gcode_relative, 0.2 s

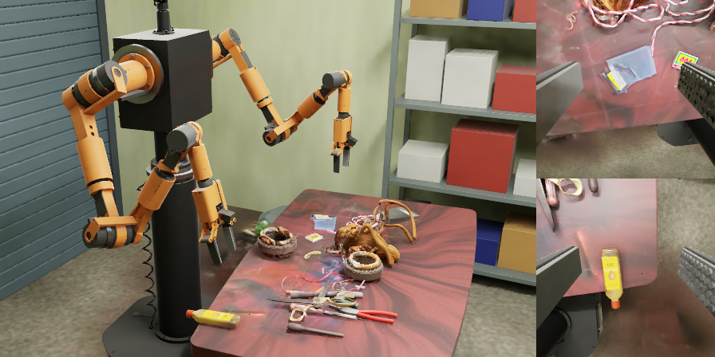R 370 -417 226, 25 -2 -97, -6 -100 0, 73. L 484 346 223, 0 -1 -100, -17 -99 1, 73. Camera 938 -1681 939, -32 88 -34, 94 34 0

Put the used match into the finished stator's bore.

T2 G91 G1 X25.6 Y-77.6 Z-27.5 A-2.0 B-0.7 C-14.4 S72.6
